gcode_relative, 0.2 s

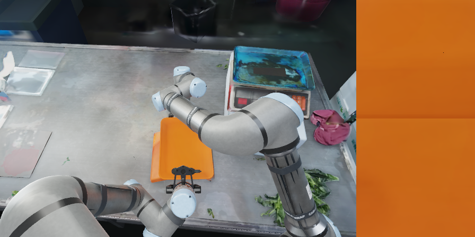R 572 -14 13, -48 -1 -88, -2 100 0, 49. L 287 -21 14, 44 1 -90, 2 -100 0, 48. Camera 2 -32 956, 56 4 -83, 3 -100 -3

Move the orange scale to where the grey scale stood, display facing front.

T1 G91 G1 X-0.2 Y0.5 Z0.6 A0.0 B0.0 C0.0 S48.7
T2 G91 G1 X0.0 Y0.3 Z0.3 A0.0 B0.0 C0.0 S48.7
